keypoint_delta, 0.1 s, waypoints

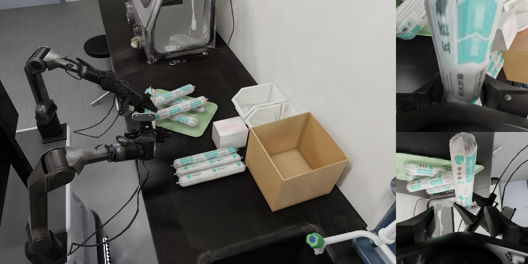R -184 826 847, -10 48 87, -99 -8 -7, 68. L -196 870 1006, 71 70 -6, 66 -69 -29, 39. Camera 1039, 0 70 71, 100 0 0

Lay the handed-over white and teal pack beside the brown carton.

R500500500504501500495500499 L497478486508480496535470495
